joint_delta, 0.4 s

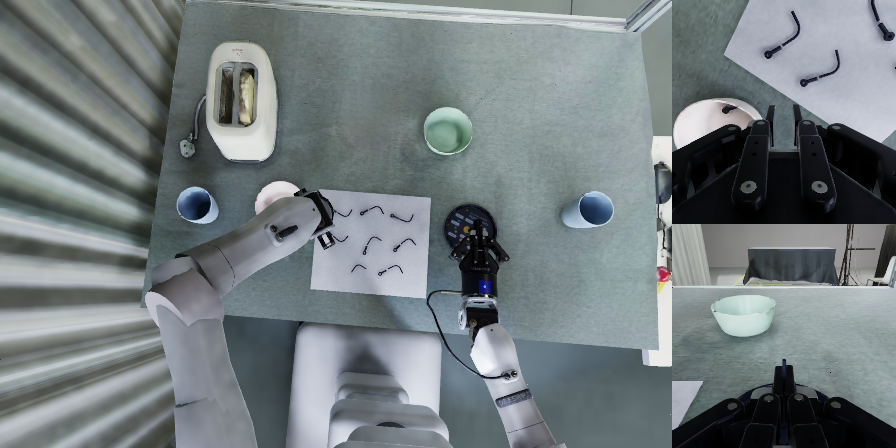R joints -6 -4 24 -71 74 20 -10, 466 -178 60, 99 -2 -17, -2 -100 0, 4. L joints -82 23 -123 -70 -2 -6 -47, 448 186 78, 7 3 -100, -84 -53 -7, 19. Camera 298 130 1049, 15 1 -99, 6 -100 0

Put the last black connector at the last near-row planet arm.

R500500500500500500500496 L507516503572417364540501
